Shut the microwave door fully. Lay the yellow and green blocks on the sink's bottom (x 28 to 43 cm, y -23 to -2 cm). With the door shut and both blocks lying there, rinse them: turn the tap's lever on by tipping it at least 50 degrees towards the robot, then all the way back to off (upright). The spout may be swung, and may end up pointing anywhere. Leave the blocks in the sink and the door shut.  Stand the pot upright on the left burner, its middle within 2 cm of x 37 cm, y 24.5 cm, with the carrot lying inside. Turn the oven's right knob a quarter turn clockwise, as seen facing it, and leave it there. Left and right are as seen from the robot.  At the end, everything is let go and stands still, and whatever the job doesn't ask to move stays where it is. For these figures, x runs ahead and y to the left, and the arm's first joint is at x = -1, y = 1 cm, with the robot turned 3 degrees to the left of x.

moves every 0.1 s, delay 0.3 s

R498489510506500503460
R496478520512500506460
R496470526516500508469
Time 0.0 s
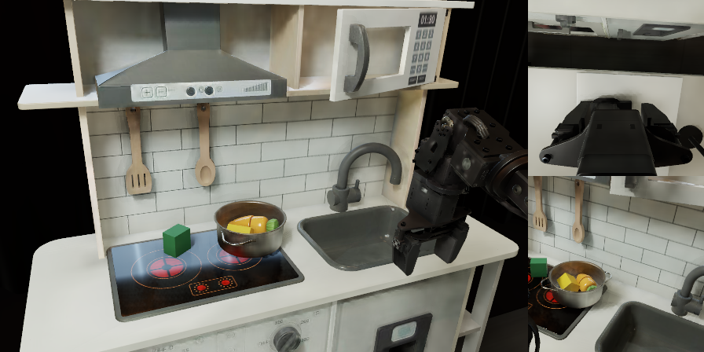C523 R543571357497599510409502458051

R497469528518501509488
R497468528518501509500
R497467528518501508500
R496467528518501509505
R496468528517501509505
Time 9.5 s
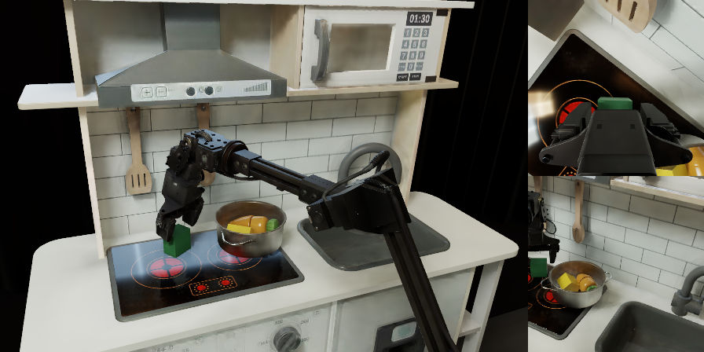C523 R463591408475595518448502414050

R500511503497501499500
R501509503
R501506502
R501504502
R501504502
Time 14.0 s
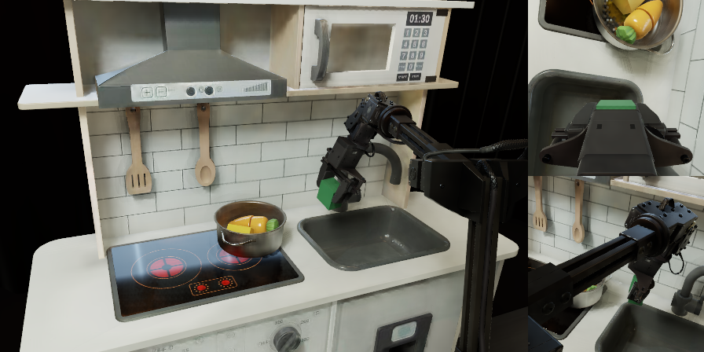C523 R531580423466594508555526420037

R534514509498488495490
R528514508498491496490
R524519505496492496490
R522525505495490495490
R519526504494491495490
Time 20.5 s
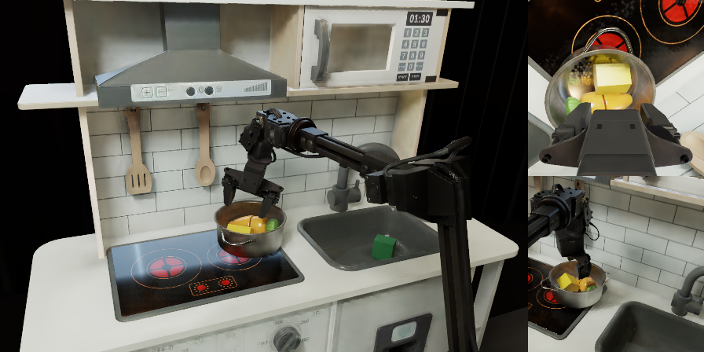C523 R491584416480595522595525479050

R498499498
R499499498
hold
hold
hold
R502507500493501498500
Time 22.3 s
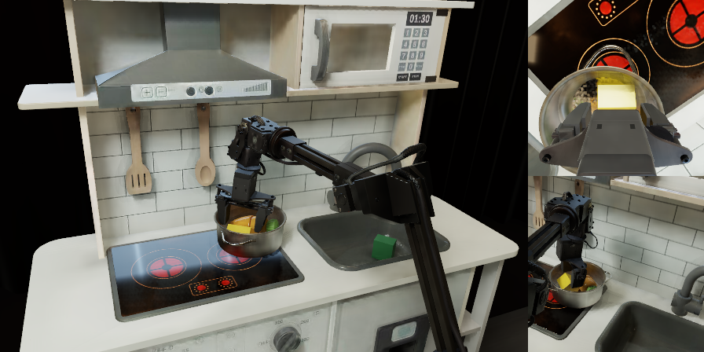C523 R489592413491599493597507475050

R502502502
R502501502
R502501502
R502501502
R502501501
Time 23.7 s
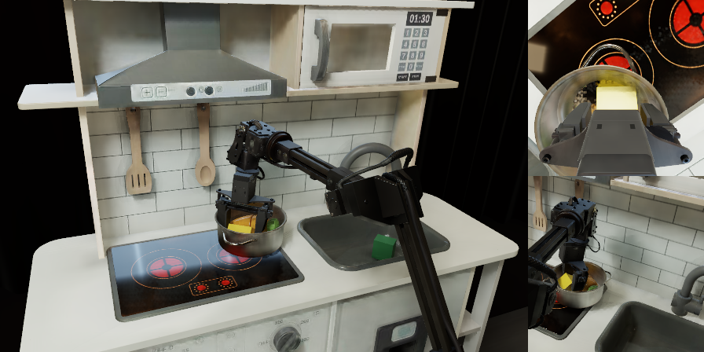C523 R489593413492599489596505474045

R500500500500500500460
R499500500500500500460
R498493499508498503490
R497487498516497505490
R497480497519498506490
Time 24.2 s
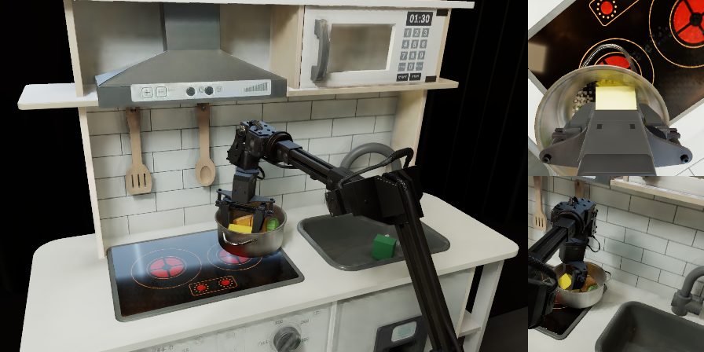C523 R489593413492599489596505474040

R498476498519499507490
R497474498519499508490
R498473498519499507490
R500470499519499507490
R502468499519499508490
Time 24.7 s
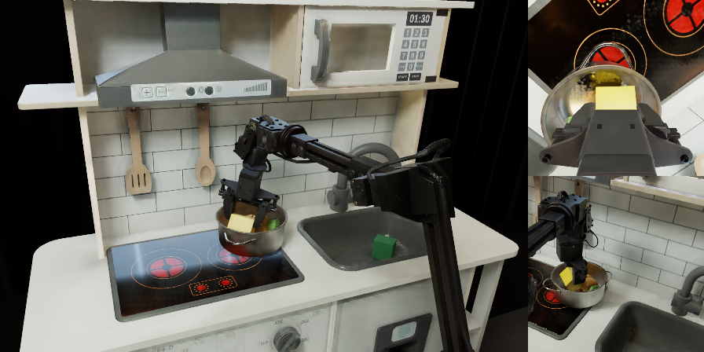C523 R490587414481597516595522477040

R515475502512502506490
R528483504505505504490
R533487507502506504490
R524491507501505503490
R524493506499504502490
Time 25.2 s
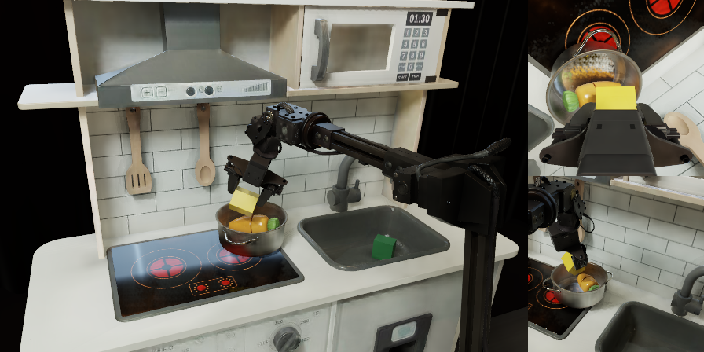C523 R494576414473589538591536481040

R530498505495505501490
R538498507494507501490
R526497505497504501490
R524499505497504500490
R530502506494505500490
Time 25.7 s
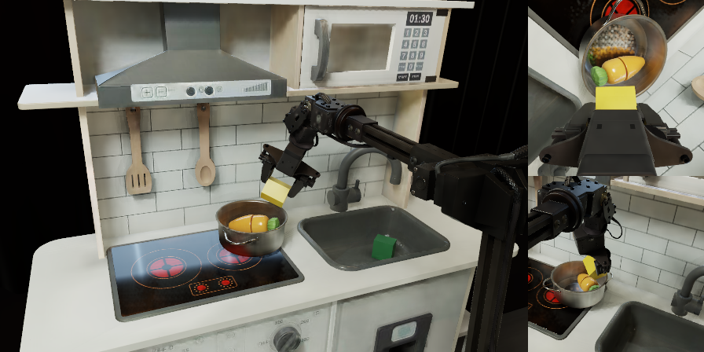C523 R508574418473589536587538469040

R536504508492507501490
R536510509492508500490
R533519508490507499490
R528521506490506499490
R523526504490506498490
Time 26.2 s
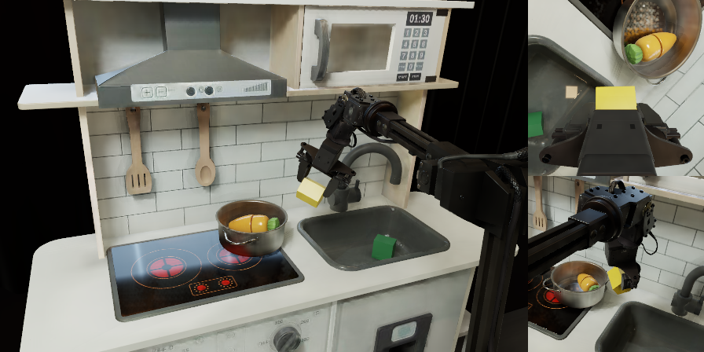C523 R523576421476593529583535456040

R518531501489505497490
R515535499488505496490
R510525498491504497490
R509524500492503497490
R509527501492503497490
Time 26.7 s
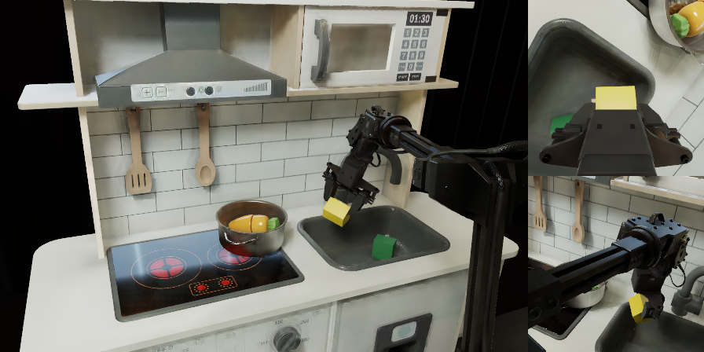C523 R533589423480597514579524444040

R510528501492503497490
R508523500493503498490
R507518501495502498490
R505515501496502498490
R505513501496502498490
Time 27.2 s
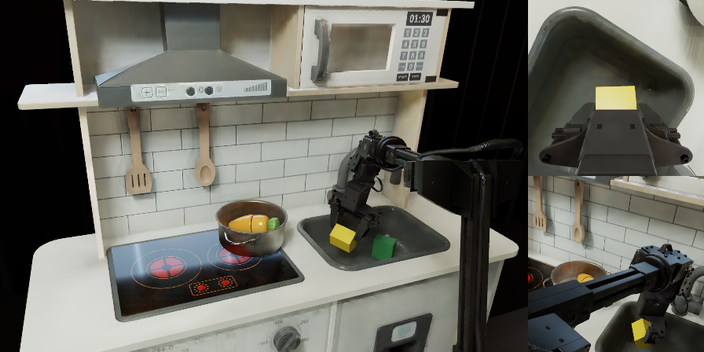C523 R537601423484599502576514437040

R504510501497501498490
R504508501498501498490
R503507501498501498490
R503508501498501498490
R504507502498501499490
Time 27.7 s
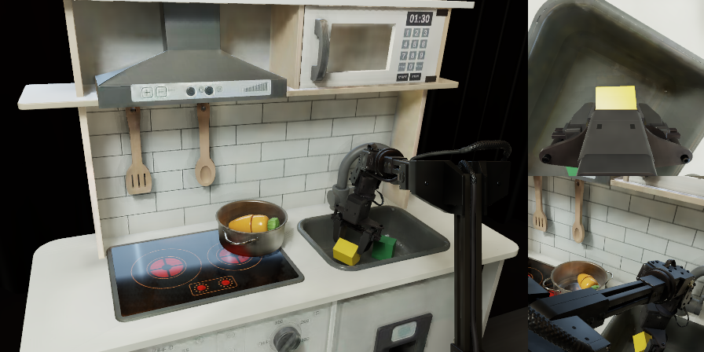C523 R539607423486599497575508434040

R503504502
R503502501
R501500501
hold
hold
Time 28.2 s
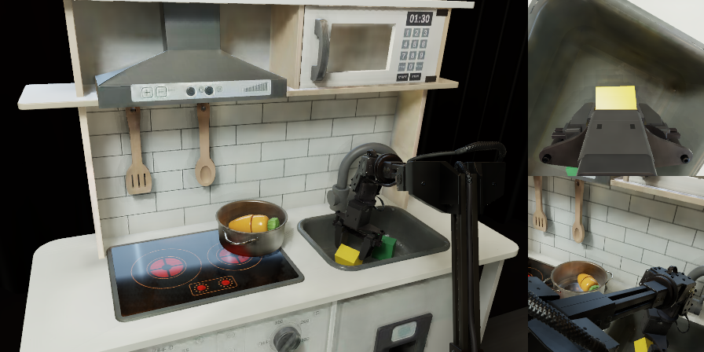C523 R540609424487599495574506433040

hold
R501500501499500499514
R501499501500500499511
R499485500501499500509
R499470499
R493457498503501500500
R489451497505502500500
R478457489504505499500
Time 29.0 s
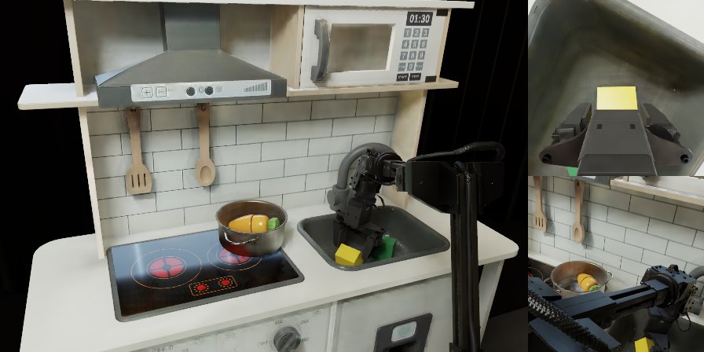C523 R540603424487599493574505432050

R468466482503508498500
R462476480502506498500
R462484481503506498500
R467490483502505498500
R467490482501504499500
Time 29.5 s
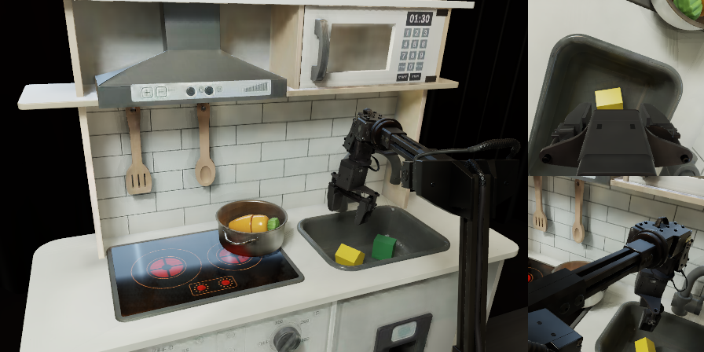C523 R531587419489599501563507423050

R466490480500506498500
R467491481501505498500
R466490481501505498500
R468491483501505498500
R470492485501504499500
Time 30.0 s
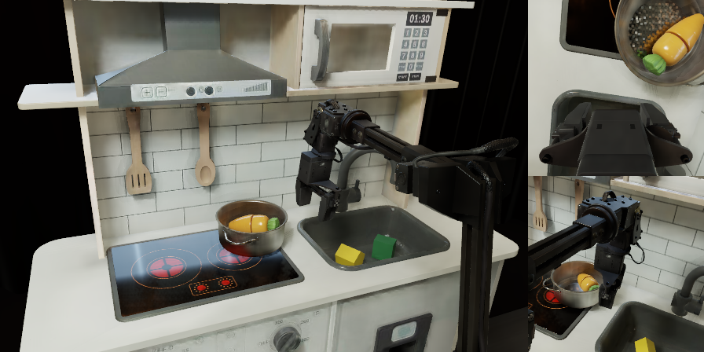C523 R516583411493600503551506414050

R477493489502502499500
R484500491501501499500
R487505492500502499500
R488507493500502499500
R490507493500501499500
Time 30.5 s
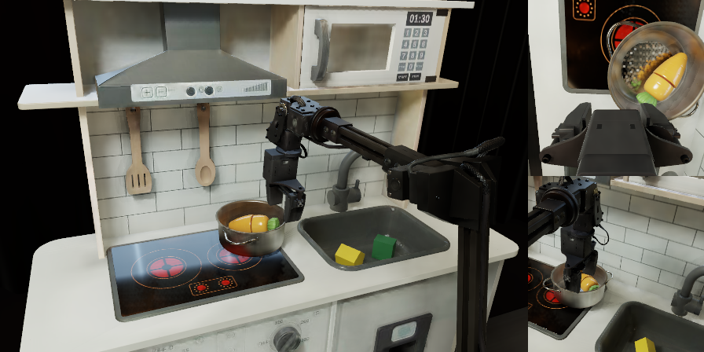C523 R505580406496600505541506409050

R491507495500501499500
R492506496
R492506496500501499500
R492506495
R492506496500500499500
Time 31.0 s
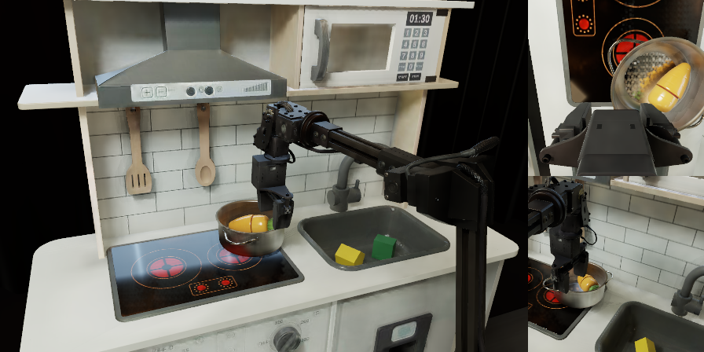C523 R501582403498600504537505407050

R494503497
R496502498
R497501499
R497502499
R497502499
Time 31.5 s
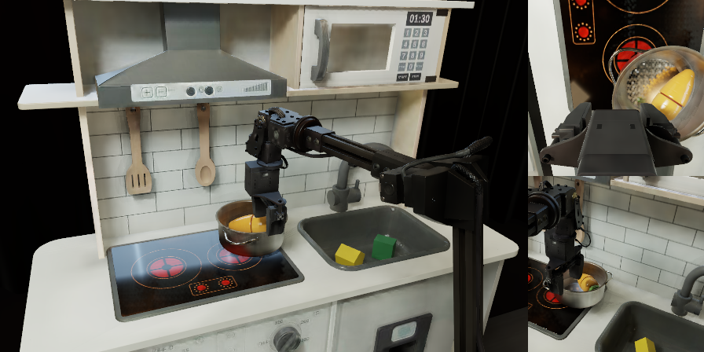C523 R500584402499600504535504406050

R498501499
hold
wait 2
R500507500500500500470
R500513500500500500470
R501513500500500500483
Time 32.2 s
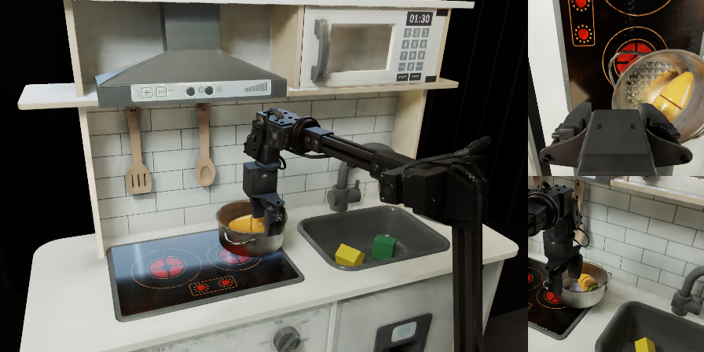C523 R499584402499600504536504407050

R501507500
R500505500
R500506501
R501508500
R501508500
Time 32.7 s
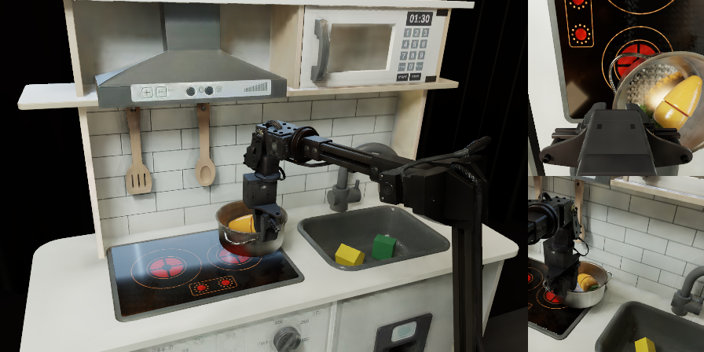C523 R499589402499600504536505407020

R501507501
R501507501
R501504501
R502502501
R502500501
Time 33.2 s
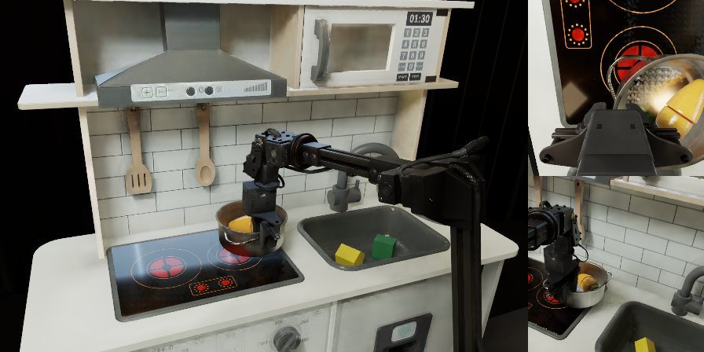C523 R499593402499600504536505407020

hold
R501500501500501500480
R501500500500501500480
R501500500500501500493
R501500500500501500493
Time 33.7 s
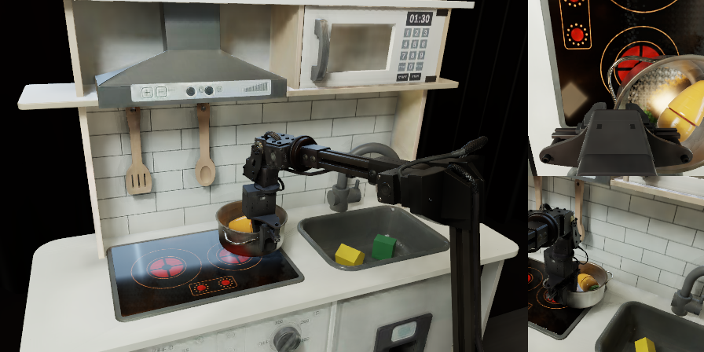C523 R499593402499600504536504407007

R500500500500500500493
R495483497
R489466494502500501493
R478474489
R468487483501498501493
R473494483
R473496484
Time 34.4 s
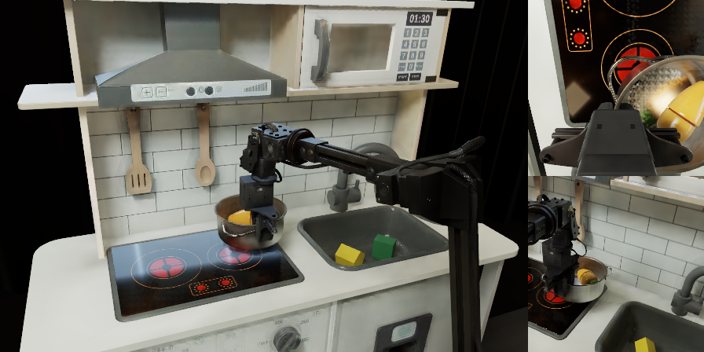C523 R494587400499600505533505406007

R470497482
R472497483
R471497481
R469497480
R472497483
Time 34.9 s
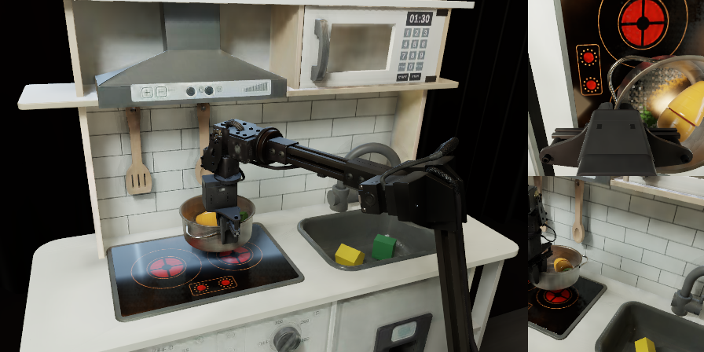C523 R482587393499600504535504406007

R476502485
R480505488501499501493
R483505490
R488501493
R491503496
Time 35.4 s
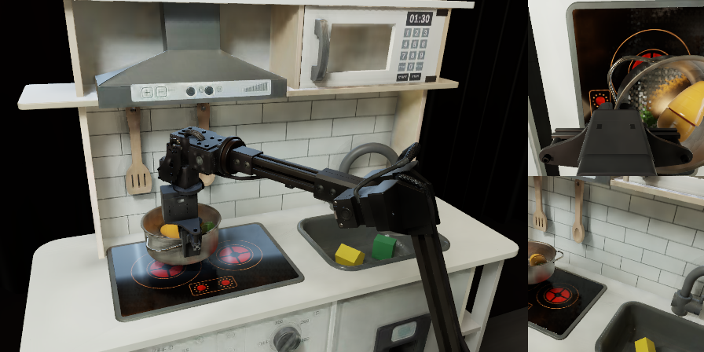C523 R470589385501600503535503406007

R494505498
R496505498
R497505497
R497506498500499500493
R497505498
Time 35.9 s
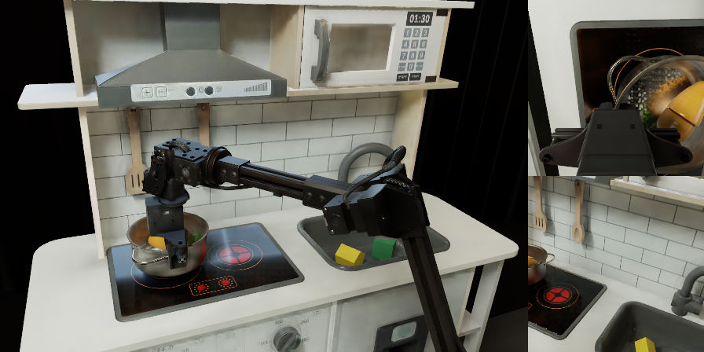C523 R467592383500600504535504406007

R497505498
R498503497
R498502497
R498500497
R499500498
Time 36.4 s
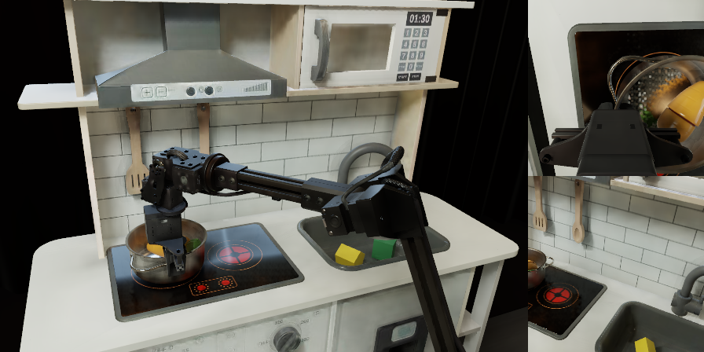C523 R466593383499600505535505406007

R499500498
R498500497
R499500498
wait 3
R499500500500500499540
R500499500500500499540
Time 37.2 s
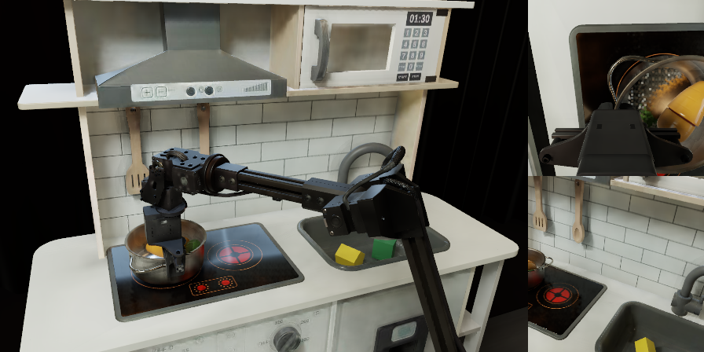C523 R466593383499600505535505407007

R500478499501499500533
R501455500502499502513
R512460494507498503500
R524472489513498503500
R519482490509499502500
R519489489511497503500
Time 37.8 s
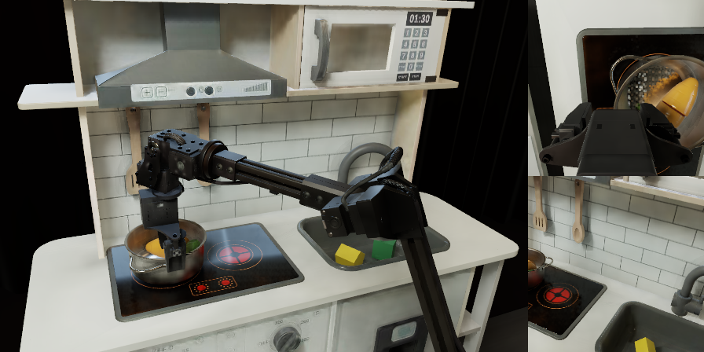C523 R468583381499600508536508407050

R527497488516496503500
R520496489510497502500
R519492489512497504500
R526500489517496504500
R531504486518494503500
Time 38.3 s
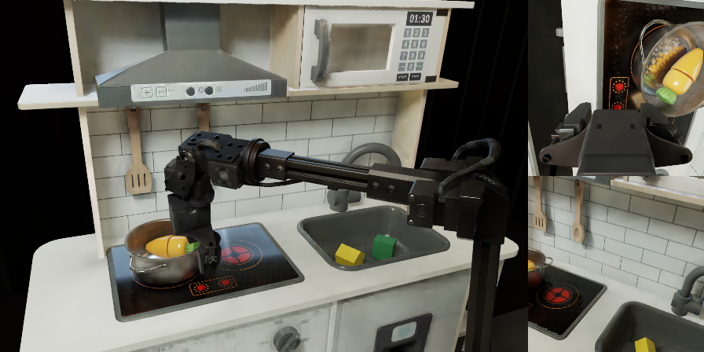C523 R479581375496596528542527413050

R529505486518494504500
R528510488517494504500
R526513489517494504500
R525516490518494504500
R524519491518494504500
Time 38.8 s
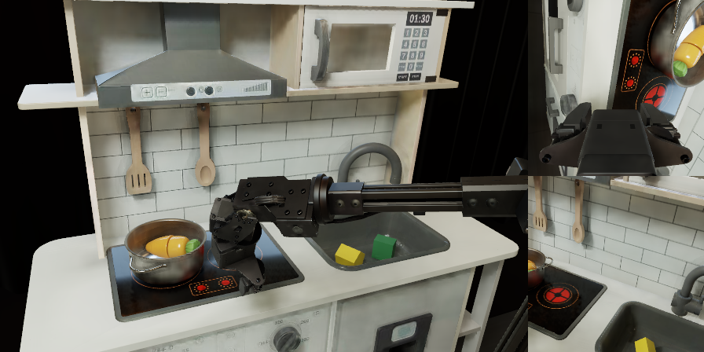C523 R494587370489580559548557433050

R522521492517494503500
R520522493517494503500
R517524495518493502500
R516526497518494500500
R512528499518495499500
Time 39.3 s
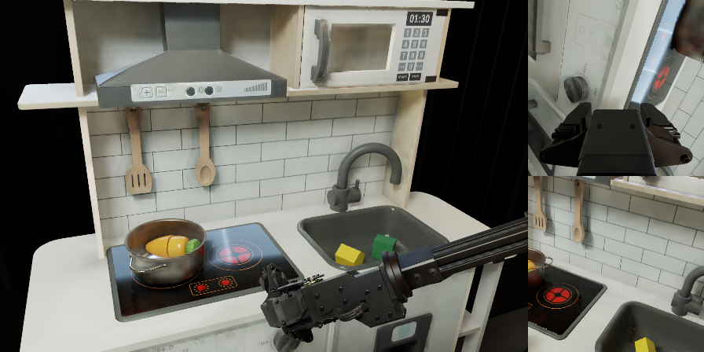C523 R505597367480557579548576457050

R510529501519495498500
R507530505518495497500
R506530508517496495500
R506523507511499494500
R502517509506500494500
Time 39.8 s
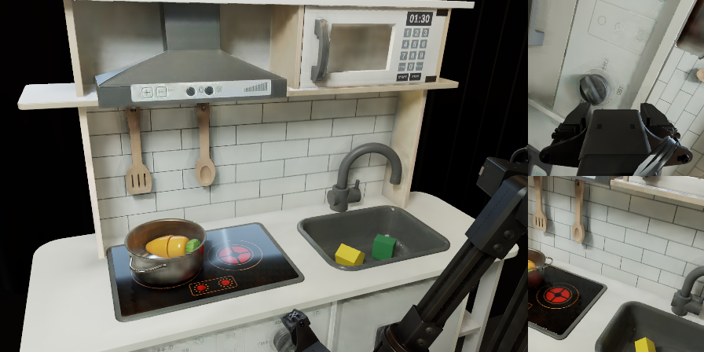C523 R510609367467526591543590489050

R497510513506500499500
R497508515505501501500
R497506512504502501500
R498503511502502501500
R497502510
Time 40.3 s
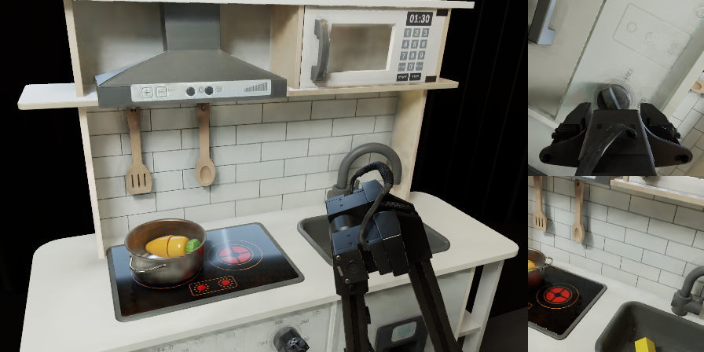C523 R509617371464516592548588504050

R498500510
R497499510502502500500
R497499510
R497499509
R499499507
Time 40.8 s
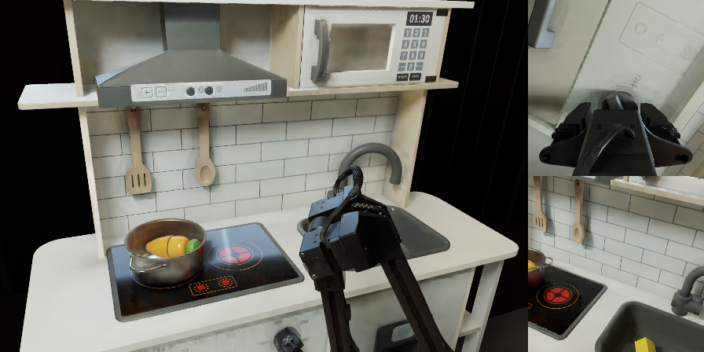C523 R508619375464516592547588503050

R499499504
R499498503
R499498503
R499498503
R499499503
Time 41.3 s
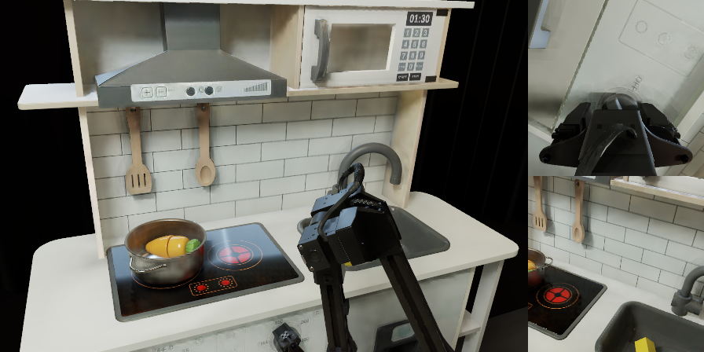C523 R508619376465515592547588503050

R499498502
hold
hold
R499498500501500500475
R499496500501500500475
R500498500499500500485
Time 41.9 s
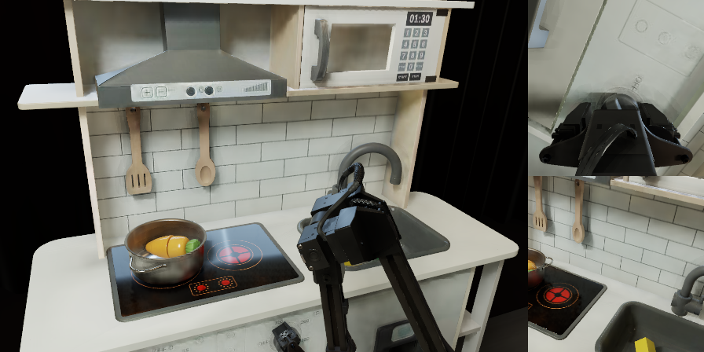C523 R508618377465514593547588505045

R500499500499500500485
R500499500491504521485
R501499500483507543490
R500499500480507550490
R500499500481507548490
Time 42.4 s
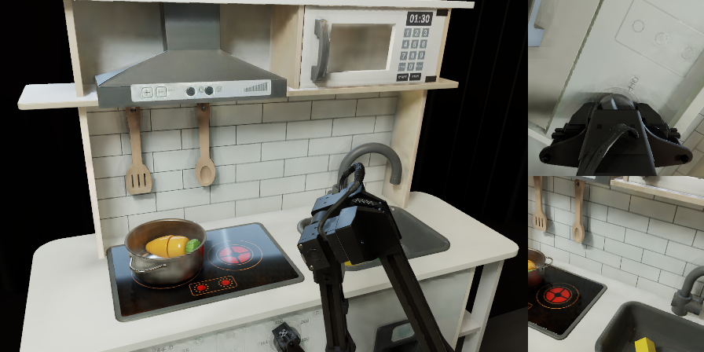C523 R507618377465513593529596498041

R501499500481508548490
R500499500481508548490
R500499500481507548490
R500499500482507548490
R501499500490505527490
